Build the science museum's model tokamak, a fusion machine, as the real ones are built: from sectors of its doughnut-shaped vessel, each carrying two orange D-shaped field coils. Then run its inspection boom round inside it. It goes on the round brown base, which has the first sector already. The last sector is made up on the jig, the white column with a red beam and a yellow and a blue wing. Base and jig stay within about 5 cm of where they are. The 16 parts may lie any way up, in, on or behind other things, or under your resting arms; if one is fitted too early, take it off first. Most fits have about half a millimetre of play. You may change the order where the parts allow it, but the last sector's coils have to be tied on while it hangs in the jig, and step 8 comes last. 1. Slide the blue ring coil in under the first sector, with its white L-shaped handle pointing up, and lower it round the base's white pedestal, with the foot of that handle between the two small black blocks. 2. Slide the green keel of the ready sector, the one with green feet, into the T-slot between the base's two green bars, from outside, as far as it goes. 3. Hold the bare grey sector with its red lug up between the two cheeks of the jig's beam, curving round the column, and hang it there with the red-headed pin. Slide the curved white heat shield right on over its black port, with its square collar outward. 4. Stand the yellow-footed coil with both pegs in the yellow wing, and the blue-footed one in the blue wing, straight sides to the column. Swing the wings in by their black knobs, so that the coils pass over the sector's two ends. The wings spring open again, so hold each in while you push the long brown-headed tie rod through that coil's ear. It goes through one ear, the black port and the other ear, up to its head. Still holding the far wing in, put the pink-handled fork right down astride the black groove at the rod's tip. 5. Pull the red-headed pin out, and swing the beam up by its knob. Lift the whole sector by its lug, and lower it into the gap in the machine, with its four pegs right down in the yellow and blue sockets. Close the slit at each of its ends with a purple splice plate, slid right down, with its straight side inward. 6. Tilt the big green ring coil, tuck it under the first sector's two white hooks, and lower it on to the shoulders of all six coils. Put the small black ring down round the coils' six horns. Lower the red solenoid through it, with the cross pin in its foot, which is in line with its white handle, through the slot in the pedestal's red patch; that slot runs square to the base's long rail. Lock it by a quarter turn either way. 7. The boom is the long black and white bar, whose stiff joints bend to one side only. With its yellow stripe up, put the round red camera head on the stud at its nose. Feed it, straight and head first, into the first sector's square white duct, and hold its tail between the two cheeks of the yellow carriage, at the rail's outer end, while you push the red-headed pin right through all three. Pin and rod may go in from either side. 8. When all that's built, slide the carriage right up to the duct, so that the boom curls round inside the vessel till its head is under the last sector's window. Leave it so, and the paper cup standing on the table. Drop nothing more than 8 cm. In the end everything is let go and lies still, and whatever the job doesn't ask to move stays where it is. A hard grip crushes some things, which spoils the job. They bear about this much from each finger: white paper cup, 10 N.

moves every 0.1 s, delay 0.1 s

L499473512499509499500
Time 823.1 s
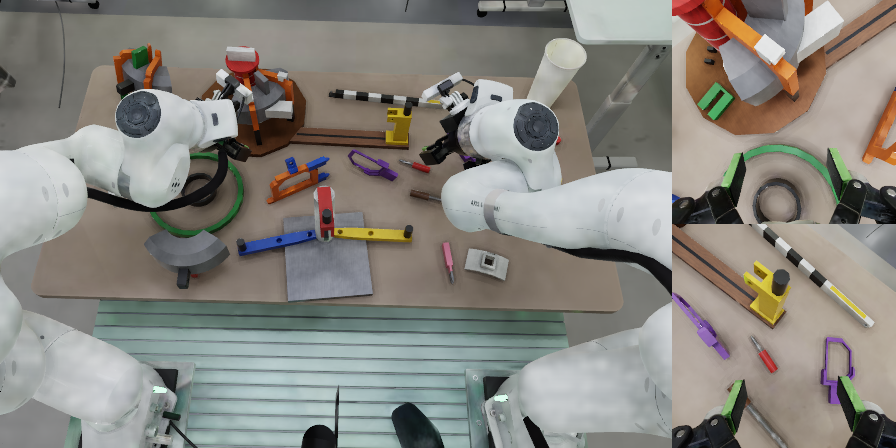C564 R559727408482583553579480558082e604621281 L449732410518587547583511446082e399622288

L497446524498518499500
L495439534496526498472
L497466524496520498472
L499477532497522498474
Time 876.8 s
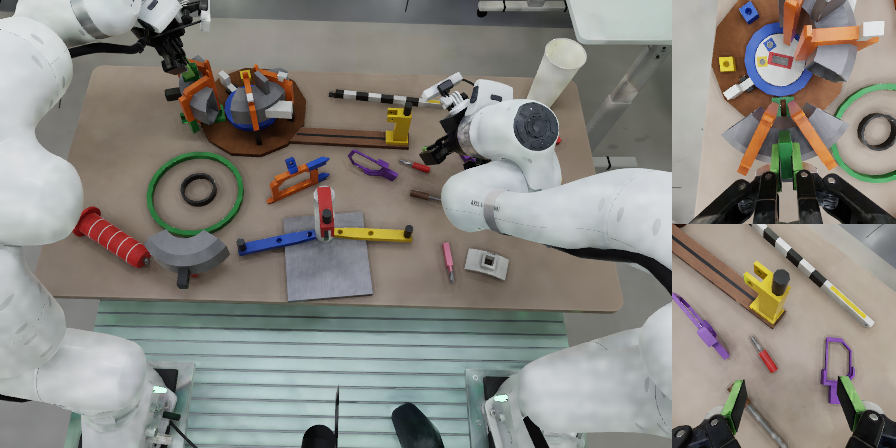C564 R559727408482583553579480558082e604621281 L428717442525597505522499402014e404629321

hold
hold
L500498500
hold
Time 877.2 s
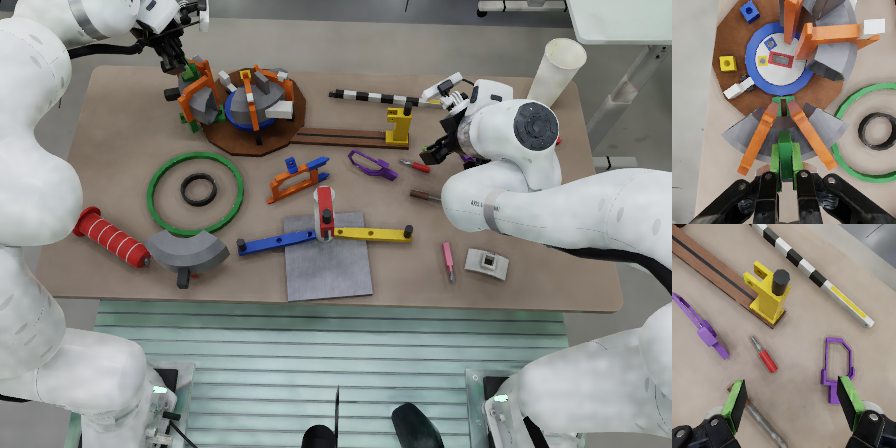C564 R559727408482583553579480558082e604621281 L428717442526597505522500402014e404629321

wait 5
L502503500
L503505500
L503505501
L501502502
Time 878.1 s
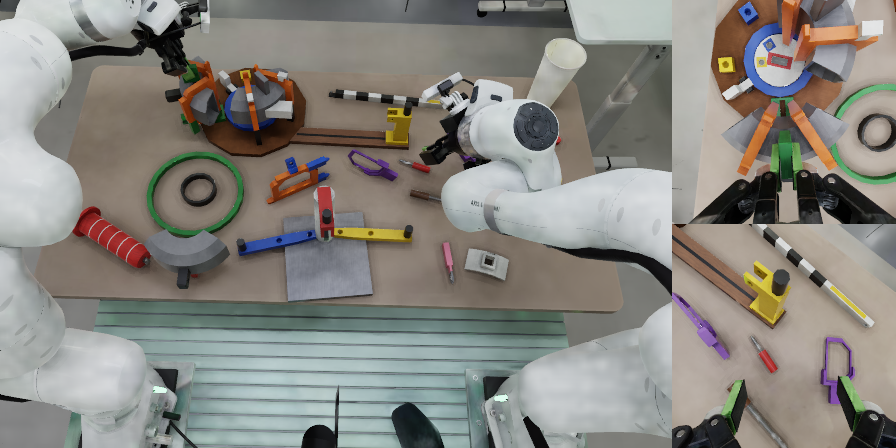C564 R559727408482583553579480558082e604621281 L428718441526596505522499402014e404629321

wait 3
L500502501
L500503501
L500503501
L500503500
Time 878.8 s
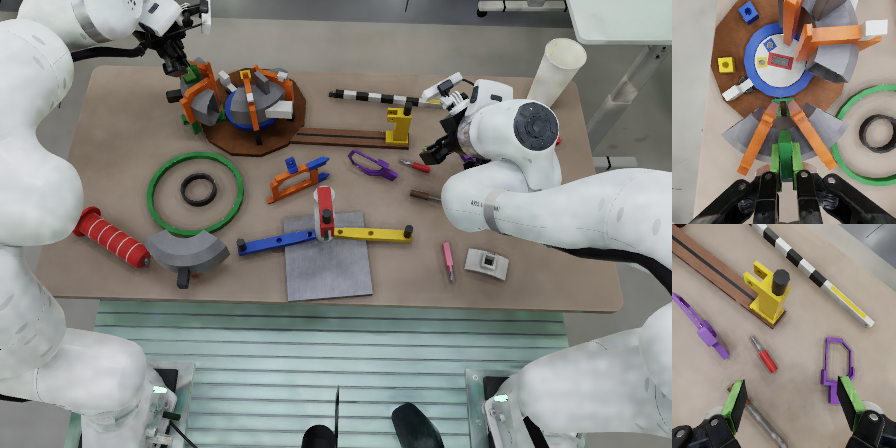C564 R559727408482583553579480558082e604621281 L428719442526596505522500402014e404629321

L500502500
L500503500
L500503500
L500504500
L500504500
L500504500
L500500500
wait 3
L502500500
L505500500
L505500501
L503500502
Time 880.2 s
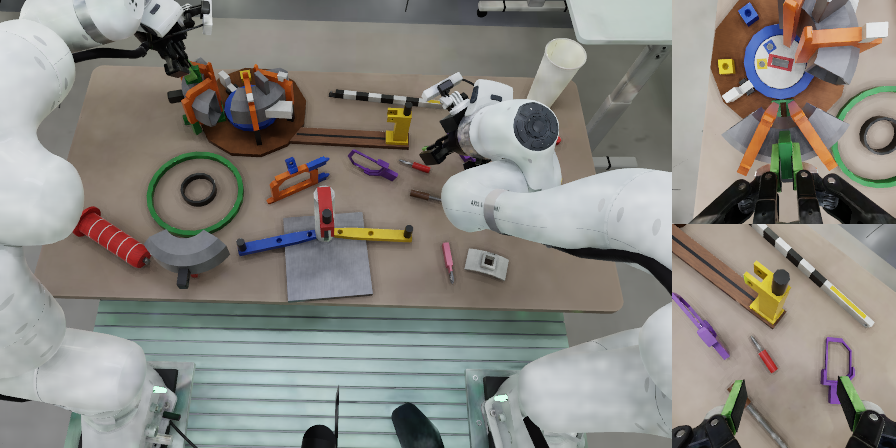C564 R559727408482583553579480558082e604621281 L429719442526596506522500402014e404629321

L502500502
L503500502
L505500502
L507500502
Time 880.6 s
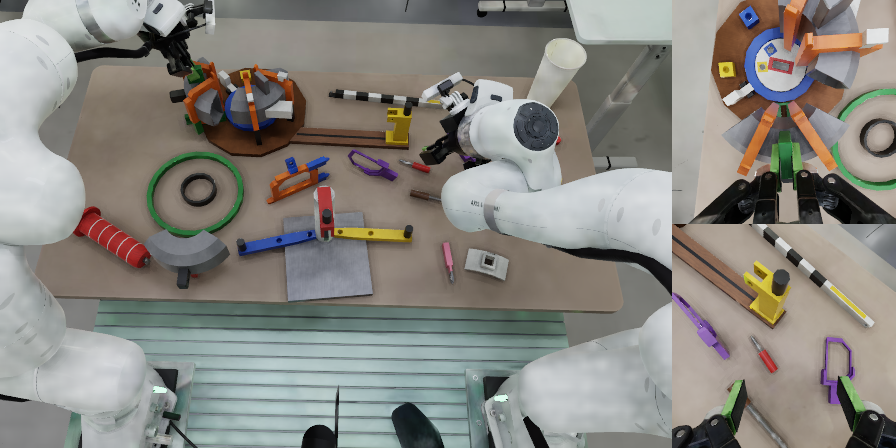C564 R559727408482583553579480558082e604621281 L430719442526596506522500402014e405629321

L505500501
L502500500
hold
hold
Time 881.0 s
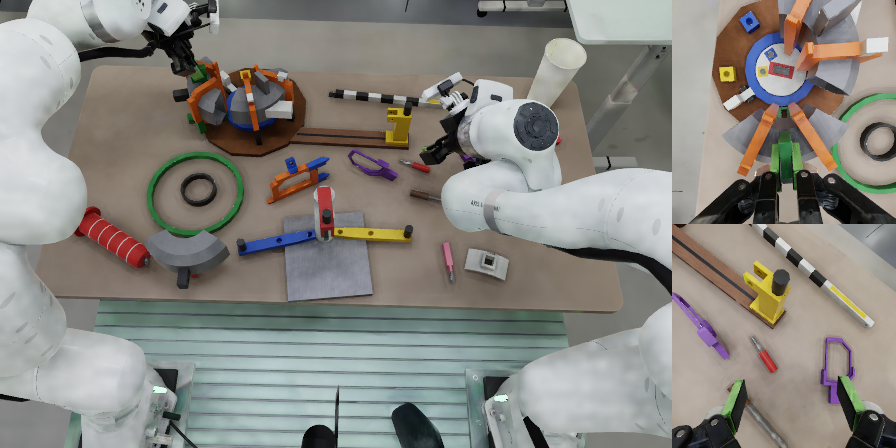C564 R559727408482583553579480558082e604621281 L432719442526596506522500402014e405629322

L501500500500500499490
L503500501500500498490
L504500501500500497490
L505500502501500497490
L506500502501500497490
L507500502501500497490
